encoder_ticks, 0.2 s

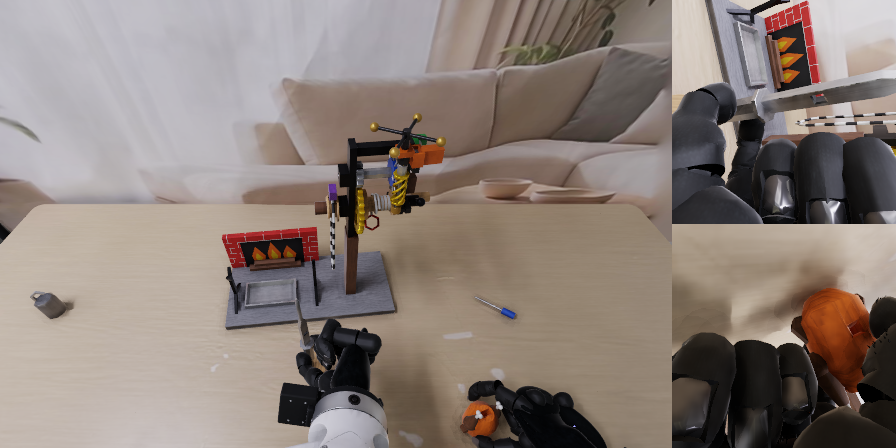R joints -94 -24 32 -91 -18 -11 -43, 320 -229 24, 9 86 -50, -99 12 2, 40, tips -20 -121 204, 1 -176 207, -4 -123 119, -5 -129 104, 21 -117 97. L joints 68 -73 -12 -102 133 -13 -72, 390 35 112, 35 64 -69, 89 -45 3, 11, tips -7 147 200, 9 159 186, -4 127 108, 4 136 94, 15 128 80. Camera 161 -10 622, 70 1 -72, 0 -100 -1
980,1777,2408,1015,1839,1928,1559,40,-20,-121,204,1,-176,207,-4,-123,119,-5,-129,104,21,-117,97,2819,1222,1917,883,3559,1903,1227,11,-7,147,200,9,159,186,-4,127,108,4,136,94,15,128,80

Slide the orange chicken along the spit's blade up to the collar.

980,1777,2408,1015,1839,1928,1559,0,-21,-122,204,1,-177,208,-4,-123,119,-5,-129,104,21,-117,96,2824,1209,1929,931,3569,1918,1244,0,-8,147,200,9,159,186,-4,127,108,4,136,94,15,128,80
